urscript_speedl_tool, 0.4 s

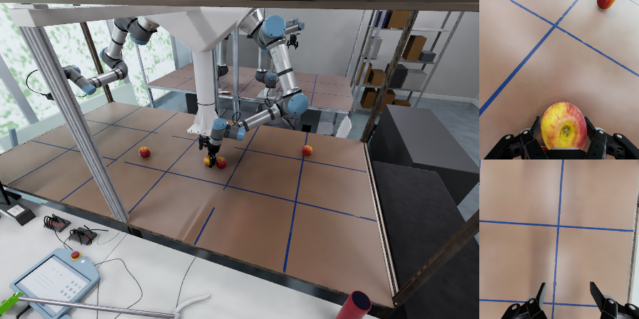R -1192 690 1473, -4 100 2, -97 -5 22, 87. L -190 878 1148, -27 96 8, -20 -14 97, 87. Camera 899, 0 60 80, 100 -1 0

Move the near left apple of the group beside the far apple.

speedl(in_tool([0.000, 0.000, 0.000, 0.00, 0.00, 0.00]), a=5) # right
rq_move(1) # right
speedl(in_tool([0.005, 0.003, -0.018, -0.01, 0.01, 0.01]), a=5) # left
rq_move(103) # left
